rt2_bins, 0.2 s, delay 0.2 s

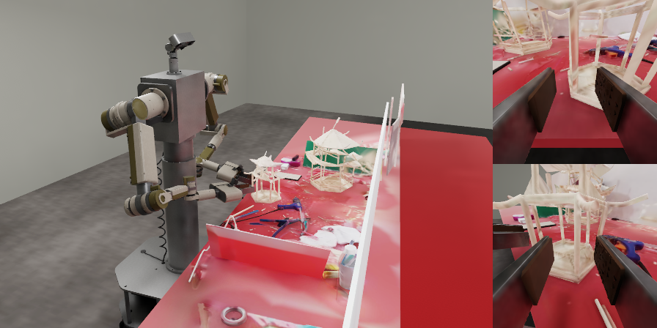R 329 46 80, 60 79 -9, 80 -60 2, 40. L 300 188 59, 97 5 -23, 4 -100 -3, 39. Camera 938 -1679 866, -32 88 -34, 94 34 0

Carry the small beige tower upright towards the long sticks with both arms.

0 128 127 129 128 128 128 135 128 128 128 128 128 128 133
